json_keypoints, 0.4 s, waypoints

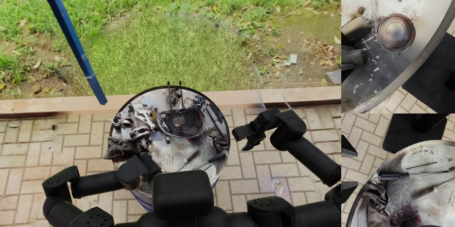R 356 -302 149, -10 29 -95, 95 32 0, 38. L 272 103 13, 0 0 -100, -55 83 0, 20. Camera -31 24 1245, 46 -2 -89, -8 -100 -2
{"right": {"points": [367.4, -336.9, 263.0, 328.5, -311.8, 148.5, 383.3, -293.0, 148.7]}, "left": {"points": [271.6, 103.1, 133.4, 260.6, 119.1, 13.3, 282.7, 86.0, 13.5]}}

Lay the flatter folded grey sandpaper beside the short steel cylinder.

{"right": {"points": [367.7, -337.4, 263.2, 328.6, -312.2, 148.8, 383.5, -293.3, 148.9]}, "left": {"points": [271.6, 103.0, 142.8, 262.1, 117.0, 22.7, 281.7, 87.6, 22.9]}}
